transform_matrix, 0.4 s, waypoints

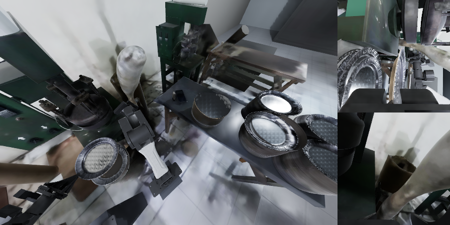R 556 -241 71, 99 -4 -12, 2 -90 44, 63. L 280 172 80, 62 -74 -28, 14 -25 96, 0. Camera -8 -210 674, 46 -34 -82, -59 -80 0
right matrix: 0.130 0.020 0.991 0.556 0.443 -0.896 -0.040 -0.241 0.887 0.444 -0.125 0.071; gripper: 0.063
left matrix: 0.774 0.138 0.618 0.280 0.632 -0.245 -0.735 0.172 0.050 0.960 -0.277 0.080; gripper: 0.000

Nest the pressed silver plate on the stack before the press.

right matrix: 0.129 -0.153 0.980 0.570 0.220 -0.959 -0.179 -0.245 0.967 0.239 -0.090 0.047; gripper: 0.068
left matrix: 0.798 0.114 0.591 0.259 0.597 -0.272 -0.754 0.164 0.075 0.955 -0.285 0.017
